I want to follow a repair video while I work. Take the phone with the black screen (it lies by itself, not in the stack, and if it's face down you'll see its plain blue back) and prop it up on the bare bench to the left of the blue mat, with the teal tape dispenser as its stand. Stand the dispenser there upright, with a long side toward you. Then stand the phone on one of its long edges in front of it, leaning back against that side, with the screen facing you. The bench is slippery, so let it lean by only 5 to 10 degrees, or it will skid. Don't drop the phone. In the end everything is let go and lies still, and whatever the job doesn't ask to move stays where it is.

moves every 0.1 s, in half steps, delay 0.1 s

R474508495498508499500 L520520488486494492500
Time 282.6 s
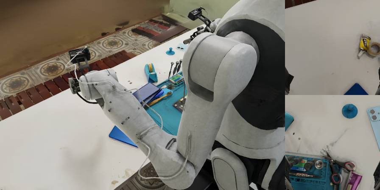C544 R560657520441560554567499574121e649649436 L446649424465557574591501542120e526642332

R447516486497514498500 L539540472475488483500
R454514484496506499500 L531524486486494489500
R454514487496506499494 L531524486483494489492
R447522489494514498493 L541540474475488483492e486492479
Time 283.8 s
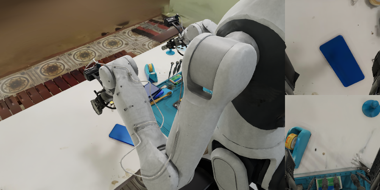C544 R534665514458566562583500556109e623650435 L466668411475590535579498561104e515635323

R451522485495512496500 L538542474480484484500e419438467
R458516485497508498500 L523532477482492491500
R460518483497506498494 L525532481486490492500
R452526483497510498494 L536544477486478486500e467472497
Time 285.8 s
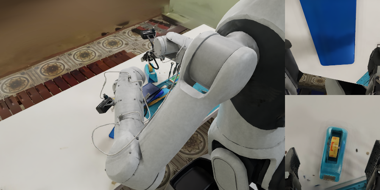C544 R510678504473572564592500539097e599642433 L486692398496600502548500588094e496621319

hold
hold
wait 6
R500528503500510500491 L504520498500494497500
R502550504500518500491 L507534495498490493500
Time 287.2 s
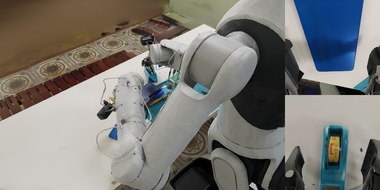C544 R510688504480572567596500528083e595640432 L488698397499600501543500591091e499625320

R502526497 L502516497
R502522497498502499500 L502514497498498499500
R501518498 L502512497
R500514500 L501512498
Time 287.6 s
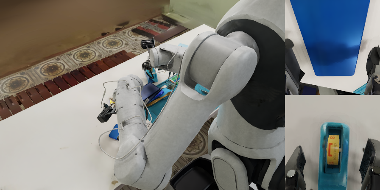C544 R510692504481572567596500527081e594639431 L488701397500600500541500591089e500626320

R500512500 L501510498
R500514500 L502512497e494496501
R498508499 L501508498e492494501
R500504500500500500490 L498504499
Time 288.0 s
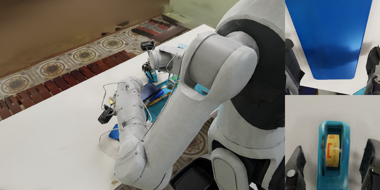C544 R510695504481572567596500527081e593639431 L488703397500600500541500591089e500626321

R500502500500500500490 L500504500
R500504500500500500460 L500504500500500500460
R498502499500500500460 L501502498498500499460
R498500499500500500460 L501502498500500497460
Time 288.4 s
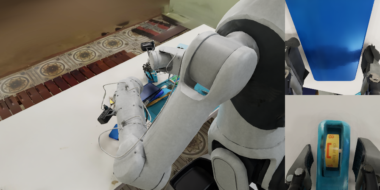C544 R510695504481572567596500527053e593639431 L488703397499600500541500591075e500626321

R500500500500500500460 L502504497500500497460
R500500500500500500460 L502504497500500500460
R500500500500500500460 L502504497500500500460
L502504497
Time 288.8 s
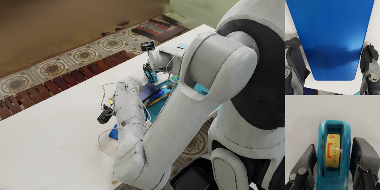C544 R510696504481572567596500527048e593639431 L488703397500600500541500591073e500626321

L502504497
L502504497
L502504497
L502504497
L502504497
L502504497
L502504497
L502504497
L502504497
L502504497
L502504497
L502504497
R500484500 L501486498499502502490
R500468500 L498468499500506503490
R496442505502492501490 L488446509507514511490
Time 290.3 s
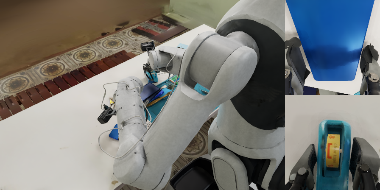C544 R510695503482573566596500527048e594639431 L488702397499600500542500591073e499625320

R495428506503484502490 L476434511511518519490
R497450508505490504490 L487458507507512513490
R498478506 L496486502502504504490
R499494502
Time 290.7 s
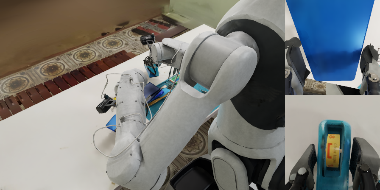C544 R510686504477573565594500533048e596641432 L485693398491599505549500587073e497621317

R498492503
R498492503
R498492503
R499492502
R499496502
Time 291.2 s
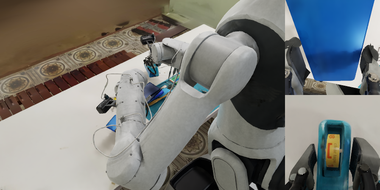C544 R510685504477572565594500533048e597641432 L485693398491600505549500587073e497621317

hold
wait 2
R495476483500484500490 L490490515508512499490
R492452465500470500490 L482482529517522498490
R493456474502480501490 L483486522513514500490
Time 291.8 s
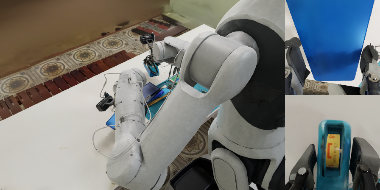C544 R509682502472573563591500541048e599642432 L484691401493599510555496583073e497621317

R493466464502478501490 L484486520511516499490
R490468444500466500490 L481482531518524496490
R490478431502464501490 L473478535520526498490
R492490430502466501490e544516512 L475480531518524499490e481478495
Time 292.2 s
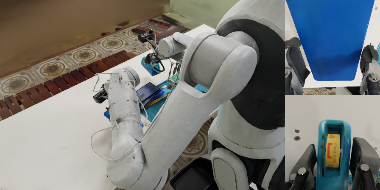C544 R507675492459572556581500559048e605645432 L481687407497597522568485572073e497620316

R497500452498478499490e532510518 L482486519513514500490e480478497
R496496456500478500490 L481488518510514500490
R490496439500470503490 L484484530515522497490
R494500449500478500490 L481484524513516500490
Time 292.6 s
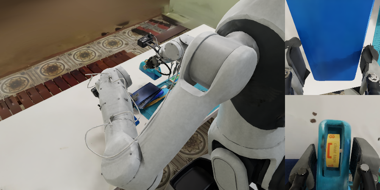C544 R505674481448572546567500574048e611647433 L478684412503594533578477559073e494617316

R495500451500478500490 L481484524513514500490
R492498435500470500490 L482482532517522498490
R497500449500478500490 L481484524512514497490
R495500451500478500490 L483484525512514497490
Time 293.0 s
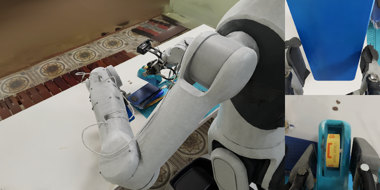C544 R503674469441572536552500585048e615649433 L474681418509591541585471545073e493617317

R491498437499470502490 L484482533517522498490
R494498449499478502490 L485486526513514500490
R495498451500478500490 L485486526512514497490
R492498435500470500490 L486480534518522496490
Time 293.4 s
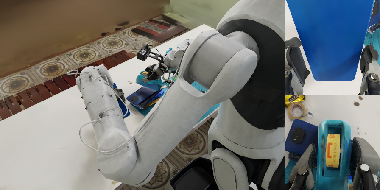C544 R502674459435572525536500593048e618649433 L472677423516586548589466530073e491617320

R494500449500478500490 L485484526511516499490
R494500452500478500490 L486486527512516497490
R492498435499470502490 L488482534518522496490
R493496451499478502490 L486486527512514497490
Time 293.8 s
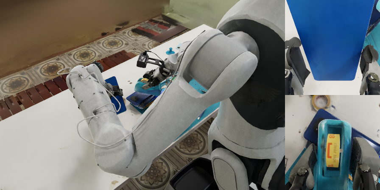C544 R501675446432572512517500599048e619649434 L469674429525580554592463512073e489618325

R490498454502478501490 L488486529512514497490
R486502440502470501490 L488482534517522498490
R490506451500478500490 L489484527512516497490e484492530
R486516456500480497490 L486484527512514497490e482490532
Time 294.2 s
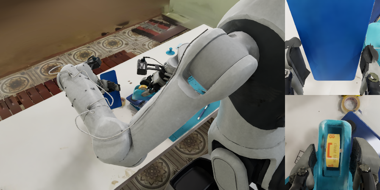C544 R498674435430571499498500600048e618649435 L467671434534574558592461496073e487619332

R477520441498472499490 L485484532514520498490
R480518448500476500490 L488484529512516497490
R479522456501478498490 L495490516507506498490
R472528445500474497490 L498498506
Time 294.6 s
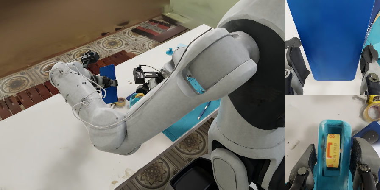C544 R495677424431571487481500598048e615648436 L464668439542569559590461482073e484618339

R474526449498478499490 Le492488497
R474526449500478500490 Le491486495
R472530442501474498490
R475526447500476497490
